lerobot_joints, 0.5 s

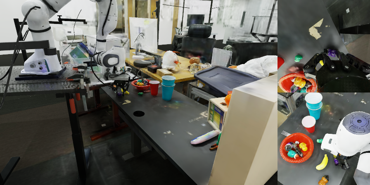R joints 3 55 -4 -130 -27 186 -49, 434 29 16, 0 0 -100, -97 25 0, 46. Camera 351 -1141 548, 17 90 -40, 98 -18 1
{"j1.pos": 2.9, "j2.pos": 55.0, "j3.pos": -4.4, "j4.pos": -129.6, "j5.pos": -27.1, "j6.pos": 185.6, "j7.pos": -49.3, "grip.pos": 52}

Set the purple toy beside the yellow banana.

{"j1.pos": 2.7, "j2.pos": 54.5, "j3.pos": -4.2, "j4.pos": -130.0, "j5.pos": -27.2, "j6.pos": 185.4, "j7.pos": -49.5, "grip.pos": 6}
